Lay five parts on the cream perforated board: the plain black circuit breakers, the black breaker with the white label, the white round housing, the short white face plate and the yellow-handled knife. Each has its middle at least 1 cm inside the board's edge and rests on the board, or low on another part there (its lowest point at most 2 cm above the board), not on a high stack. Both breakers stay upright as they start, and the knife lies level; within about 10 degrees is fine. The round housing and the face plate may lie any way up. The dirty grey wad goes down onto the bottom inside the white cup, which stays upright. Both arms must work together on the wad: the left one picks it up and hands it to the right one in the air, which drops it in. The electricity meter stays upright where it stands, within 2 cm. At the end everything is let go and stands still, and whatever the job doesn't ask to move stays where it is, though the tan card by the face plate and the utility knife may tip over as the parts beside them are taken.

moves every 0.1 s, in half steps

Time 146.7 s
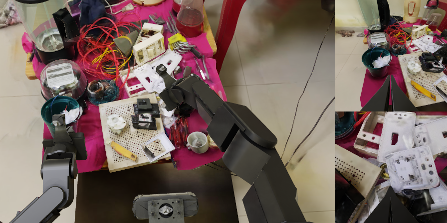C556 R496767443462583541575501567000e551697362 L433725388494541591600500506002e383720294

R504504499
hold
hold
R504502499
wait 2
R499498498
R499494498
R500492500
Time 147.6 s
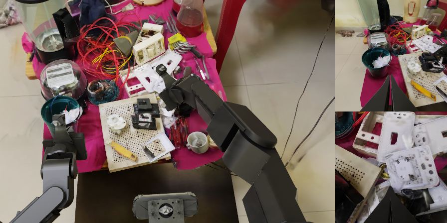C556 R496767443463583541575501566000e551697362 L433725388494541591600500506002e383720294

R502490503
R502490503
R505490504
R502490503
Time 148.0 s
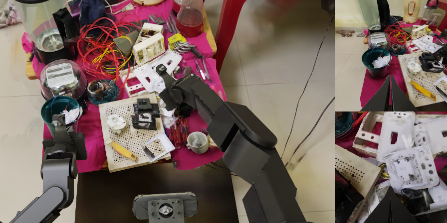C556 R496767443463583541575501566000e551696362 L433725388494541591600500506002e383720294

R505490504
R502490503
R502490503
R499492503
R497492502
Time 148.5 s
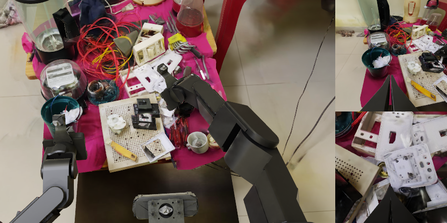C556 R497767443463583541575500566000e552696362 L433725388494541591600500506002e383720294

R497494502
R496494501
R497496502
R496496501
hold
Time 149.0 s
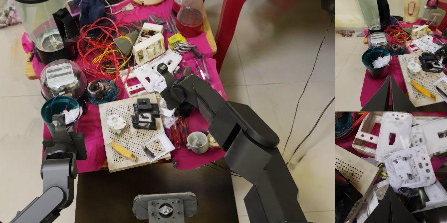C556 R497766443463583541575500566000e552696362 L433725388494541591600500506002e383720294

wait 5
R498502501
R501504502
R506504506
R506504506
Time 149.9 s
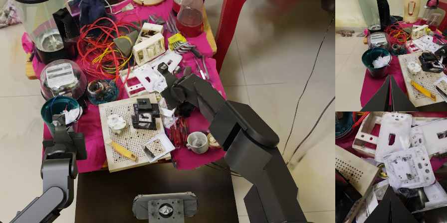C556 R497766444462583541575500567000e552696362 L433725388494541591600500506002e383720294

R506502506
R506504506
R508504504
R507504503
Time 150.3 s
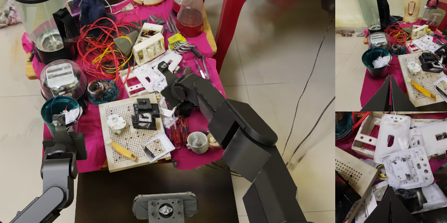C556 R497766445462583541574501567000e551695363 L433725388494541591600500506002e383720294

R504504499
R504504499
R504504499
R503504501
R503504501
R504504499
R504504499
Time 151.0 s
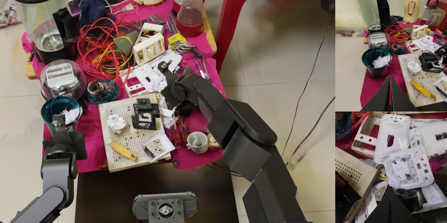C556 R497766445462583541575501567000e551695363 L433725388494541591600500506002e383720294

R503504501
hold
R504504499
R500500500
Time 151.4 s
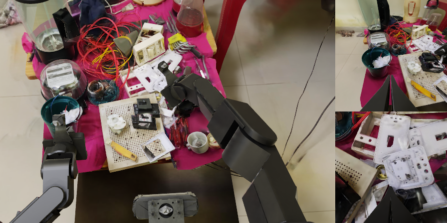C556 R497766445462583541575501567000e551695363 L433725388494541591600500506002e383720294

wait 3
R499494498
R498488497
R494472494
R495456492
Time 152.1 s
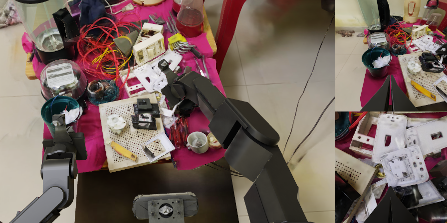C556 R499763445466584541576499565000e553695363 L433725388494541591600500506002e383720294

R492436484503496505500
R491428475504494507500
R483448478504492507500
R480474487504492507500
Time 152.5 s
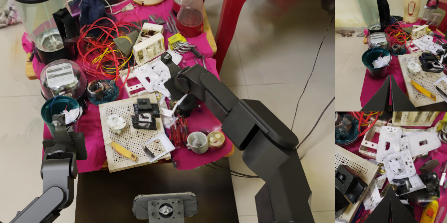C556 R501753443465584542576499565000e563695361 L433725388494541591600500506002e383720294

R482494490501496504500
R486498493
R485498491
R486498493
R486498493
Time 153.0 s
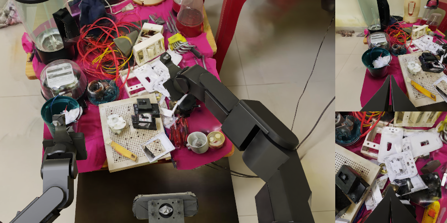C556 R500753442464583542575499566000e563696361 L433725388494541591600500506002e383720294

R492498496
R493498497
R496498498
hold
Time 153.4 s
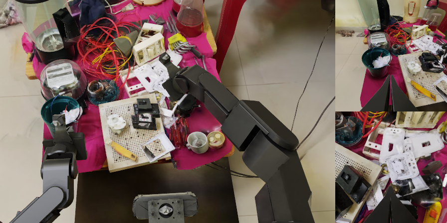C556 R499753442463583542575500566000e563696361 L433725388494541591600500506002e383720294

hold
hold
R507476481501502502540 L500500500500500500540
R514452462504504502540 L502500499500500500540
R516424425510504508540 L500500500500500500534
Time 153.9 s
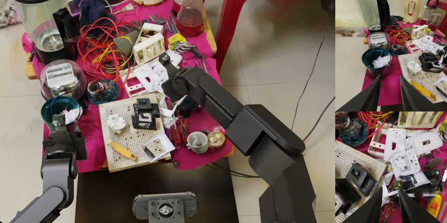C556 R500748437464583543578501563035e569699358 L433725388494541591600500506039e383720294

R522412399513508508521 L500498500502500499515
R502424367515502509508 L500500500500500500506
R485436350515500509500
R478450357513498508500e538558441
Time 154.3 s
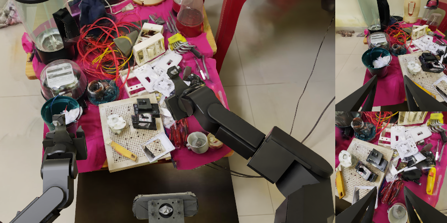C556 R502737413465578552582499557049e584707348 L433725388494541591600500506048e383720294

R483458380510498508500e523550451
R491468417507502507500
R499474441508502504500
R505486471
